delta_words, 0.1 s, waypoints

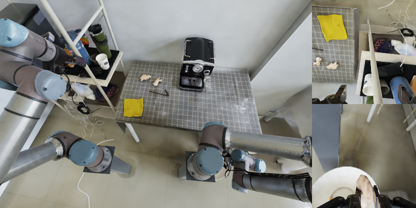R 449 1181 176, -41 87 28, 13 -25 96, 23. L -412 496 514, 4 87 49, -100 0 8, 88. Camera 930, -3 87 49, 100 4 0

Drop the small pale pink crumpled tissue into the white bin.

R left 18 down 74 away 10 ccw 1 tipright 1 open 36
